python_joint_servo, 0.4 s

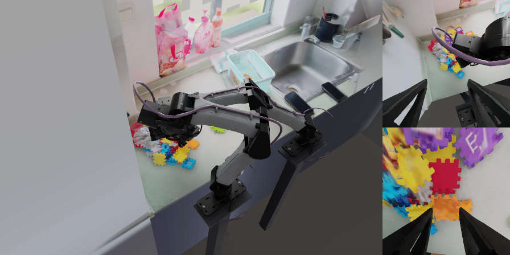R joints 57 149 133 -69 5 44, 298 196 38, 12 2 -99, 22 -97 1, 47. L joints 47 68 79 -82 33 59, 219 328 297, 58 -18 -79, -30 -95 0, 72. Camera -376 655 1093, 52 -38 -76, -58 -81 1
right.servo_j([0.988, 2.604, 2.323, -1.207, 0.091, 0.759])
right.gripper.move(0.047)
left.servo_j([0.817, 1.194, 1.372, -1.428, 0.584, 1.030])
left.gripper.move(0.072)

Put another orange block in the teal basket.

right.servo_j([0.986, 2.595, 2.384, -1.277, 0.090, 0.748])
right.gripper.move(0.003)
